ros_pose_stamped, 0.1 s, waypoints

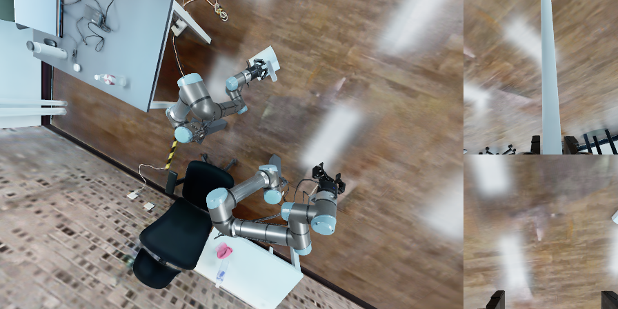R 383 -432 1109, 48 2 -88, -2 100 1, 88. L 678 148 696, 75 -35 -57, 51 84 16, 25. Camera 486 -67 1959, -36 7 -93, 51 -82 -26
right_pose: {position: {x: 0.3828, y: -0.4320, z: 1.1088}, orientation: {x: -0.006, y: 0.969, z: 0.008, w: 0.248}}
right_gripper: {position: 0.0876}
left_pose: {position: {x: 0.6779, y: 0.1479, z: 0.6964}, orientation: {x: 0.274, y: 0.841, z: -0.058, w: 0.462}}
left_gripper: {position: 0.0251}

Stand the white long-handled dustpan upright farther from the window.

left_pose: {position: {x: 0.6780, y: 0.1478, z: 0.7045}, orientation: {x: 0.273, y: 0.841, z: -0.058, w: 0.462}}
left_gripper: {position: 0.0000}
